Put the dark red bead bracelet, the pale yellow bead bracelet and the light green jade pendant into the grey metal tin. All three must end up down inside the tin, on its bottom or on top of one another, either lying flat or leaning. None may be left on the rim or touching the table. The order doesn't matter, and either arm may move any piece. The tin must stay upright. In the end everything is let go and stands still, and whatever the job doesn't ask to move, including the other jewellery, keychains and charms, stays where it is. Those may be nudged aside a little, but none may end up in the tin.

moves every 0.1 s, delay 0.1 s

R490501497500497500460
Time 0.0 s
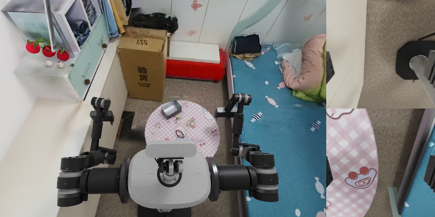C558 R614798413501600501600499503080e623779346 L397801404499600497600501501080e398782339

R479501494500493500460 L500498502
R462502490500491500460 L499498502
R449503487499490501476
R442504484499488501488
R440503484500487500500e479503496
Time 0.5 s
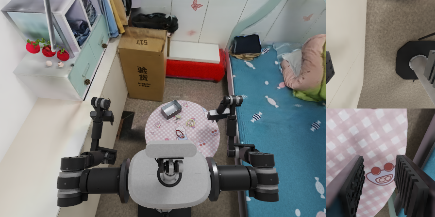C558 R597800409501600501599499516025e616781344 L397801404499600497600501501080e398782339

R439503484500486501500e480501498
R441503484499485501500
R440503483499485500500
R439503484500484500500
R439503484500484501500
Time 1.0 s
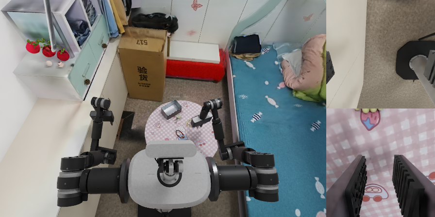C558 R567803399501600500591499540023e604782342 L397801404499600497600501501080e398782339

R440503484499486501500e474495502
R442503484499487501500e474494503
R445502485500488500500
R455509488500490500500
R465516490499491500500
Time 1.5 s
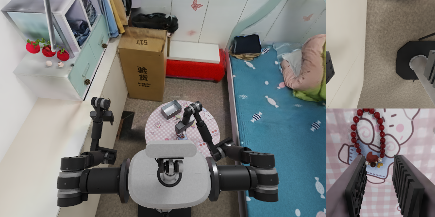C558 R538805391501600500579499561023e591780342 L397801404499600497600501501080e398782339

R482517493499494500500
R493515497500496501500e507501500
R499509499e508500502
R503502500
hold
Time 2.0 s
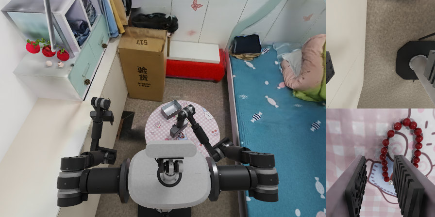C558 R531813389500600500574500567023e590780341 L397801404499600497600501501080e398782339

hold
R502508501499496500500
R505517503499492500500
R506517502499495499500
R504514500
R501507500
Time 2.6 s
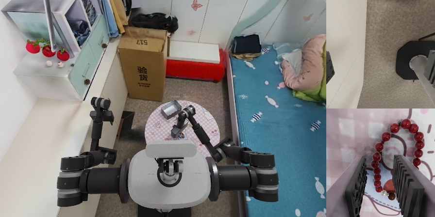C558 R532818391500600500569500572023e592781341 L397801404499600497600501501080e398782339

R500502499
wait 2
R500500500
R500501500
R501502500
R501502500
R500502500
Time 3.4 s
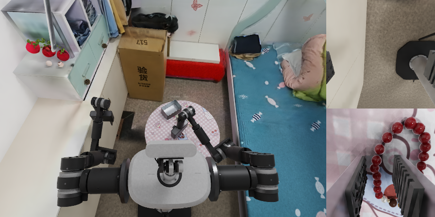C558 R532819390500600500569500572023e592781340 L397801404499600497600501501080e398782339

R500503500
R500503500
R500502499
R500502500
R500503500
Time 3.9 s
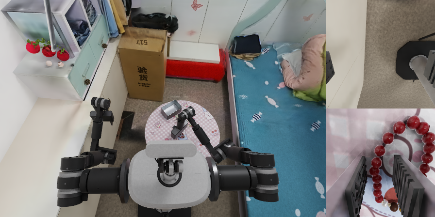C558 R532821390500600500569500572023e593781339 L397801404499600497600501501080e398782339

R500502500
R500500500
hold
R500500499
R501499500
R501498500
hold
R500500500500500500478
R500500500500500500478
R500500500500500500493
R500500500500500500493
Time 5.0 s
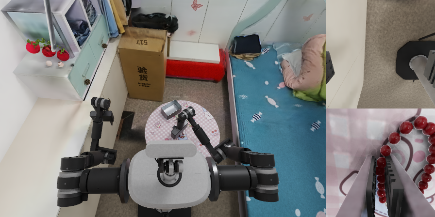C558 R532821390500600500569500572008e593781339 L397801404499600497600501501080e398782339

R500500500500500500493
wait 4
R500492500
R500484500
R499472503
R498462507
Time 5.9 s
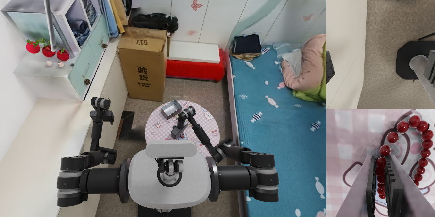C558 R533817389501600499569500572008e592780341 L397801404499600497600501501080e398782339

R495464517502509501493
R493471526502518501493
R491478530502521502493
R489482533502523502493e483483516
R490484534502528503493e483483515
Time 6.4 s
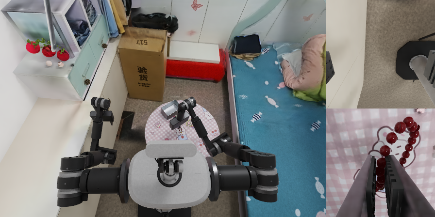C558 R530802400500600501586499551008e583774348 L397801404499600497600501501080e398782339

R491484535503531503493
R490485534502534503493
R489485533501536504493
R489487534501536505493e483481513
R489489534502536506493e488480515
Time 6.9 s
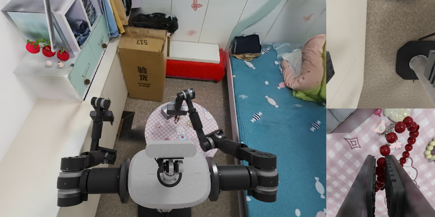C558 R527796417498600506600502497008e573766353 L397801404499600497600501501080e398782339

R492492536502534505493
R490496536501532505493
R488498535500528505493e492476517
R489499535500524505493e499474522
R495499533500521503493
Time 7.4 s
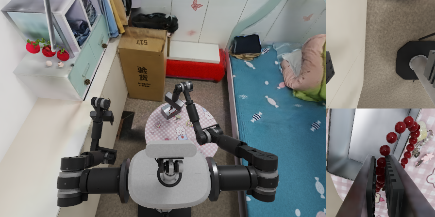C558 R520794437493599512575513435008e566755360 L397801404499600497600501501080e398782339

R494499526500520503493
R495498513500510502493
R497498503e506496506
Re507499504
R503500501
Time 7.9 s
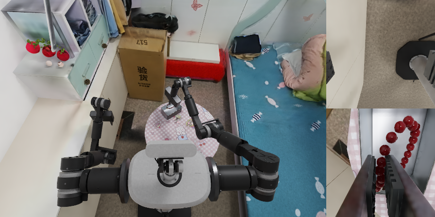C558 R518793446492599513559516420008e565748365 L397801404499600497600501501080e398782339

hold
hold
hold
hold
R500511500
R500522500
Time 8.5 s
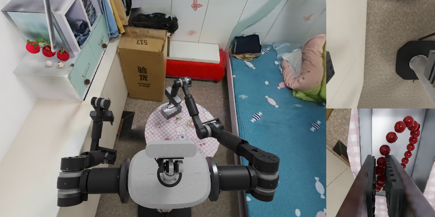C558 R518793446492599513559515420008e565748365 L397801404499600497600501501080e398782339

R501535499
R501544498e514509500
R502540497498500499493e515506503
R506533500
R502522500
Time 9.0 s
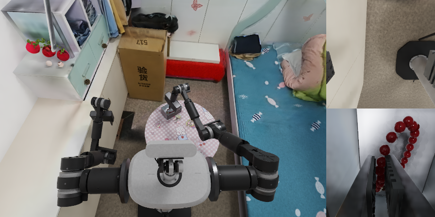C558 R518812446492599512559514420008e569752365 L397801404499600497600501501080e398782339

R501516498
R500508499499500500514e506499504
R500503499499500500511e506497504
R503501501
hold
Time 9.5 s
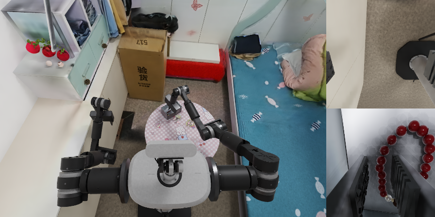C558 R519818445493599511559513420019e571752365 L397801404499600497600501501080e398782339

hold
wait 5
R500488500
R500476500
R501464501
R502456500501501500500
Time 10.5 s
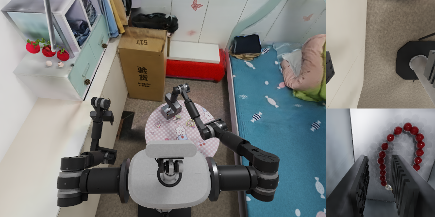C558 R519811445493599511559513420019e572751366 L397801404499600497600501501080e398782339

R511465495500502499500e515497508
R520477490498503499500e522504506
R538494483498504498500
R546505476497504498500
R552513470496505498500
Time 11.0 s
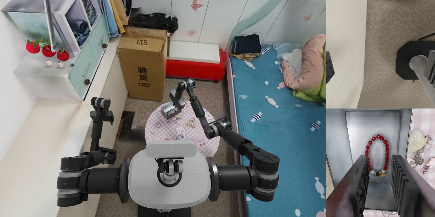C558 R529798440495599509555510417019e580754367 L397801404499600497600501501080e398782339

R555512469496506498500
R550514472496505498500
R543515476497505498500
R530523483497504498500
R520532489497503498500
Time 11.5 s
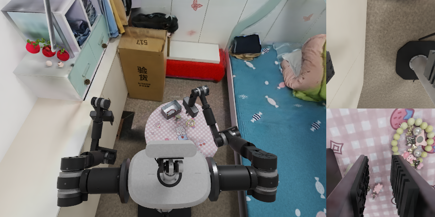C558 R553804426499600502548503412019e596768359 L397801404499600497600501501080e398782339

R509528494498502499500
R503522497
R501511498
R501503498
hold
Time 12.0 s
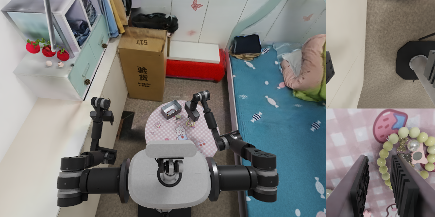C558 R557814424500600500546500411019e599772355 L397801404499600497600501501080e398782339

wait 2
R500506498500506500500
R500512496500512500500
R500513496500508500500
R499510498
R500507499
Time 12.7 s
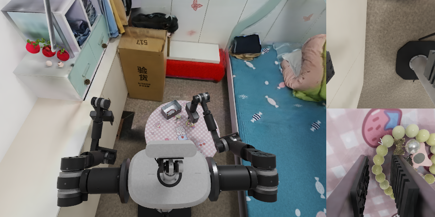C558 R557818423500600500536500407019e598774353 L397801404499600497600501501080e398782339

R500504499
R500502499500500500481
R500501499499500500481
R500500500499500500491
R500500500500500500492
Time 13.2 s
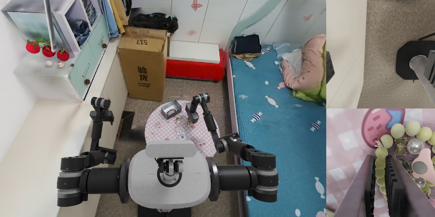C558 R557819423500600500535500406009e598774352 L397801404499600497600501501080e398782339

R500500500500500500492
hold
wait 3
R501495497
R502490495
R502487495
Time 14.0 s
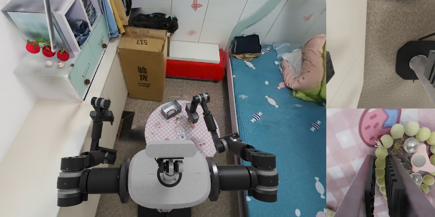C558 R557818422500600500535500407009e598774352 L397801404499600497600501501080e398782339

R501486495
R501486496
R501485497
R501485499
R500485500
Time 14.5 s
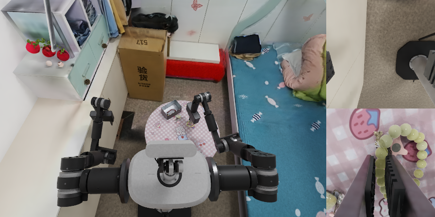C558 R558812419500600499536499407009e598774352 L397801404499600497600501501080e398782339

R500491501
R500497501
hold
hold
R498490502
R495481504501499500492
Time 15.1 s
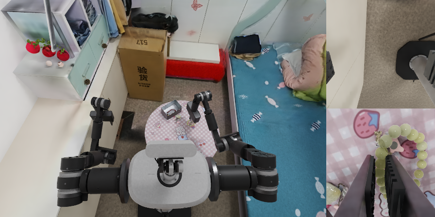C558 R558809419500600499536499407009e598773354 L397801404499600497600501501080e398782339

R483474513502498501492
R472472520503497501492
R462471527503495502492
R456472530504494502492
R453475531505494502492
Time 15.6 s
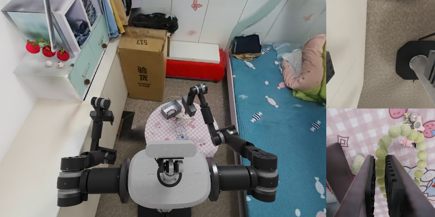C558 R546796428498600503540504408009e589763362 L397801404499600497600501501080e398782339

R452479531504494502492
R453488530504495502492
R455494529504495502492
R466498521503495501492
R476497514502496501492
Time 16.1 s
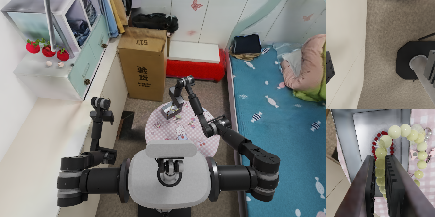C558 R523791443495599511549512413009e575748370 L397801404499600497600501501080e398782339

R488498507e500488507
R496498502e505495505
R502499502
R501500500
hold
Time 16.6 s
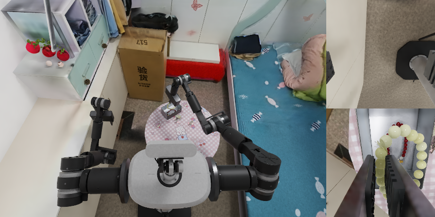C558 R518790446493599512551513415009e573743372 L397801404499600497600501501080e398782339

hold
hold
R500513500
R500526500
R501539499
R501547498
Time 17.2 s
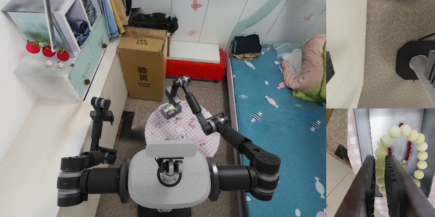C558 R518796447493599513551515415009e574745371 L397801404499600497600501501080e398782339

R501545497
R501540497e506507497
R500528498e507503500
R503519499
R501508500500500500514
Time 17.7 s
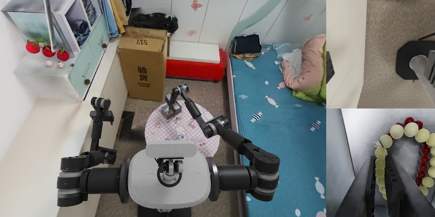C558 R518816445493599511551513415009e575750369 L397801404499600497600501501080e398782339

R500502500500500500511
R500500500500500500505
hold
hold
hold
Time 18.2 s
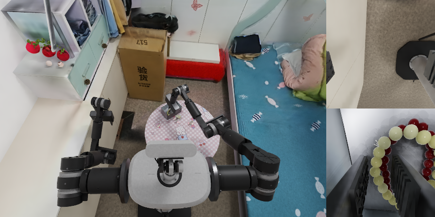C558 R519817446493599512551514415020e575749369 L397801404499600497600501501080e398782339

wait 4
R500489500
R500478500
R500466501
R500459501501501500500
R500463501500510501500
R501469500499517502500
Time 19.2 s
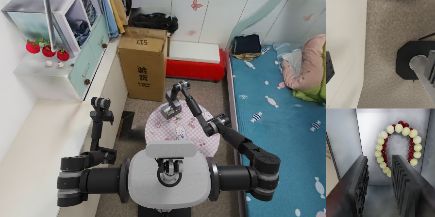C558 R519803445494599511547513413020e576748370 L397801404499600497600501501080e398782339

R506474495499522503534e507501502
R511478490499525504534e512508499
R519488486498528503519
R520496482498532504500
R520500480498535504500
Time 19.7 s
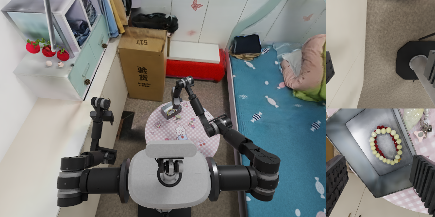C558 R524791441493599512501512401054e578750369 L397801404499600497600501501080e398782339

R521502479497536504500
R520504480497534505500
R519505480497533505500
R516514484497529504500e500521481
R511522489498525503500e495519479
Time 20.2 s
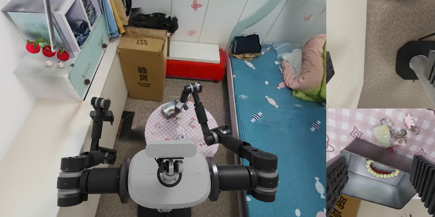C558 R535792432494599511444506418054e579762360 L397801404499600497600501501080e398782339

R505527495498522502500
R498529500498520503500
R495533503498511502500
R494537504e482504486
R496530504e482502488
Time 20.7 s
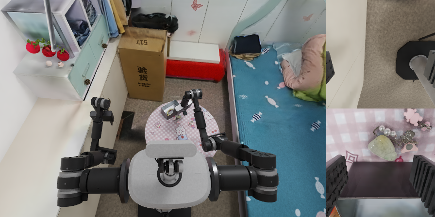C558 R537807431494599512418501443054e575769352 L397801404499600497600501501080e398782339

R493521500
R497510500
R500503500
R500500500
hold
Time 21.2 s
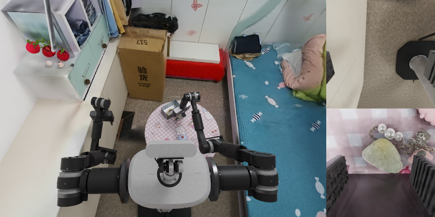C558 R535815432493599510418500443054e571769349 L397801404499600497600501501080e398782339

R497506501500504500500
R495513502500507500500
R496512500500504500500
R498510499e489500494
R499505500e490499496
R497502499
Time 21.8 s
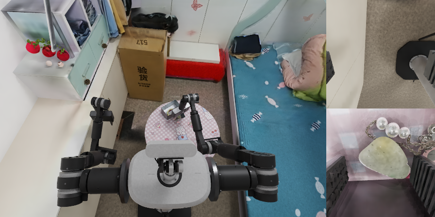C558 R535819433494599512414501449054e569769347 L397801404499600497600501501080e398782339

R500501500
hold
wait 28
R500500499500500500516
R500500499500500500516
R500500500500500500505
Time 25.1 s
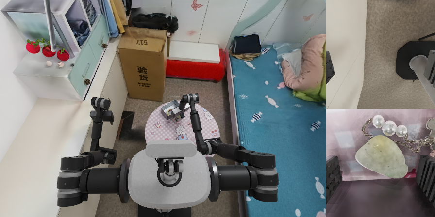C558 R534819433494599512414501449067e568769347 L397801404499600497600501501080e398782339

hold
hold
hold
R500498499
R500495499
R500497499500501500500
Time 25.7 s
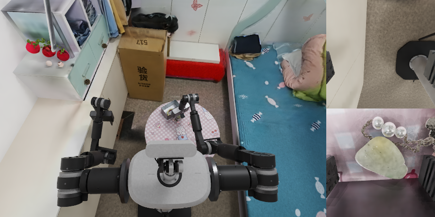C558 R534819433494599511414501449070e568769347 L397801404499600497600501501080e398782339

R501498500500502500500
R500501500500502500486
R499503500500501500486e492498497
R500503500500500500494e492498497
R498503499
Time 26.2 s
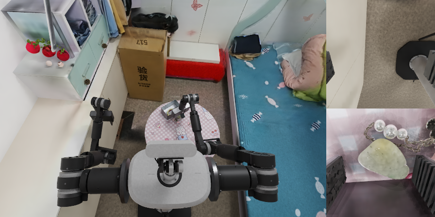C558 R535819433495599512413501451058e567769346 L397801404499600497600501501080e398782339

R499502500
hold
hold
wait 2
R500501500
R500501500500500500460
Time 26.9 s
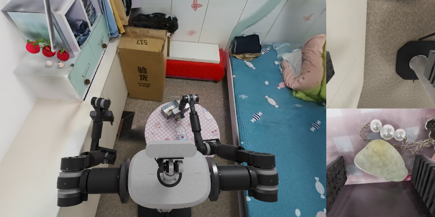C558 R534820432494599511413501451056e566769346 L397801404499600497600501501080e398782339

R500501500500500500460
R500500500500500500460
R500500500500500500460
R500501500500500500460
hold
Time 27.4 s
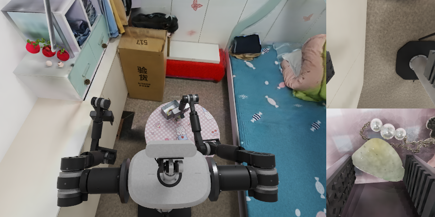C558 R534820433494599512413501451042e566769346 L397801404499600497600501501080e398782339

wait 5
R502493498
R503486496
R504472495500498500490
R505460493500497499490
R501456498500495499490
R498455503500493499490
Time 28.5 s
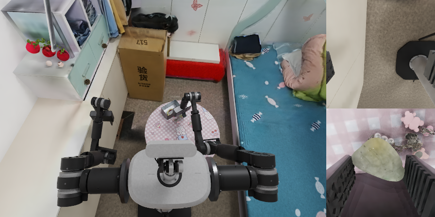C558 R536808429495599509415500448042e565767347 L397801404499600497600501501080e398782339

R490467512500492499490
R482480520500491498490
R473494527499490498490
R467502533499490499490
R473503526499492499490e499464527
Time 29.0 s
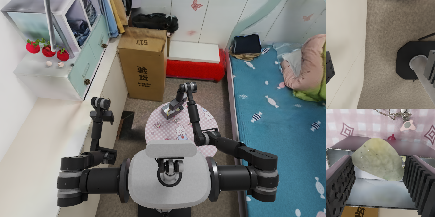C558 R528798438496600507424502434042e562755358 L397801404499600497600501501080e398782339

R480500519499494499490e502469523
R493500511500497498490
R498498504
hold
hold
